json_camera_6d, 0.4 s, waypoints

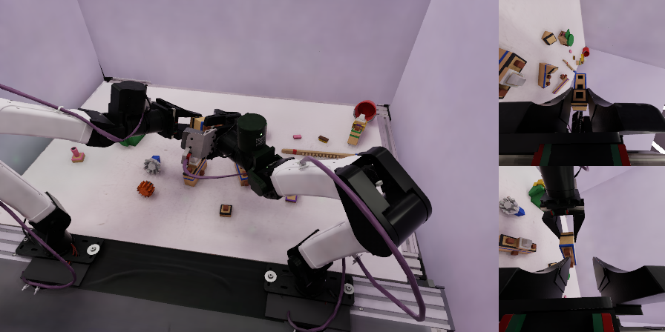R -88 -108 801, -69 -50 52, 23 -84 -49, 49. L -147 -124 872, 63 -24 74, 18 -88 -44, 31. Camera 727, 0 -70 -71
{"right": {"position": [-0.088, -0.108, 0.801], "rotation": [-0.685, 0.216, -0.696, 0.235, -0.838, -0.492], "gripper": 0.049}, "left": {"position": [-0.147, -0.124, 0.872], "rotation": [-0.758, -0.404, 0.511, 0.176, -0.882, -0.437], "gripper": 0.031}}

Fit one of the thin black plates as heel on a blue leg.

{"right": {"position": [-0.060, -0.134, 0.783], "rotation": [-0.686, 0.121, -0.718, 0.336, -0.822, -0.460], "gripper": 0.049}, "left": {"position": [-0.146, -0.115, 0.878], "rotation": [-0.705, -0.470, 0.532, 0.286, -0.874, -0.393], "gripper": 0.020}}
